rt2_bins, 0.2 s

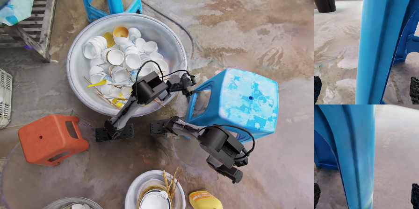R -175 -524 303, 42 -88 -22, -88 -45 11, 94. L 234 -363 284, 11 -98 -16, -99 -10 -5, 94. Camera -105 -18 1129, 27 -10 -96, -14 -99 6

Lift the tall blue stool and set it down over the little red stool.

0 128 128 128 127 128 128 0 128 128 128 128 127 128 0
